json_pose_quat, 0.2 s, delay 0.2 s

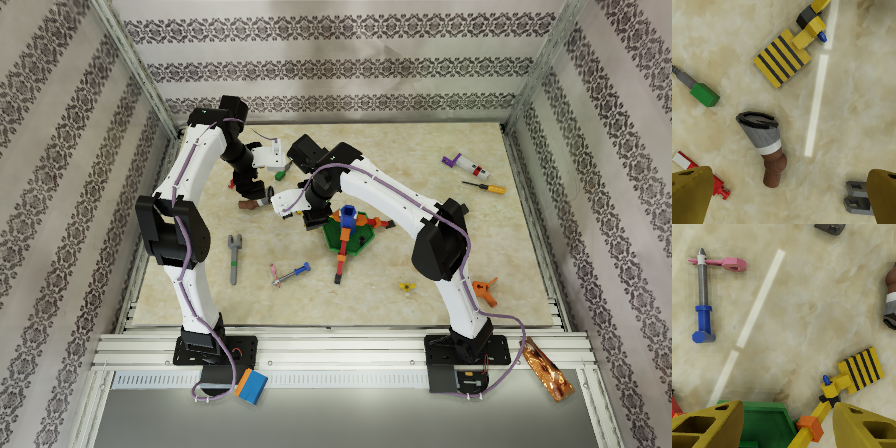R 297 85 177, 4 41 -91, 91 36 20, 46. L 399 206 186, 12 -25 -96, -99 -12 -10, 80. Camera -173 -11 966, 49 2 -87, 0 -100 -2
{"right": {"position": [0.297, 0.085, 0.177], "rotation": [0.097, -0.533, -0.820, -0.184], "gripper": 0.046}, "left": {"position": [0.399, 0.206, 0.186], "rotation": [0.053, 0.735, -0.663, 0.132], "gripper": 0.080}}

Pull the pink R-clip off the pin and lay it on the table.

{"right": {"position": [0.223, 0.134, 0.102], "rotation": [-0.006, -0.547, -0.835, -0.049]}, "left": {"position": [0.400, 0.205, 0.195], "rotation": [0.048, 0.733, -0.663, 0.144], "gripper": 0.081}}
